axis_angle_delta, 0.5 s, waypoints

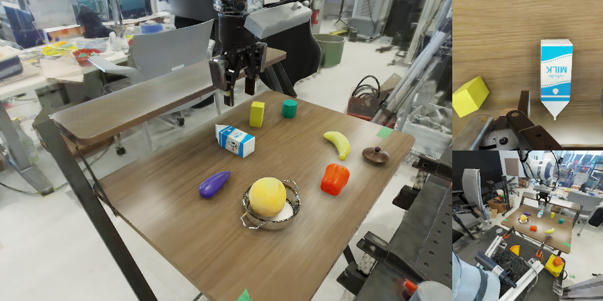R 691 52 137, 0 0 -100, -5 100 0, 61. Camera 302 469 402, 59 -57 -58, -70 -71 -1

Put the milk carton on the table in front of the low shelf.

done
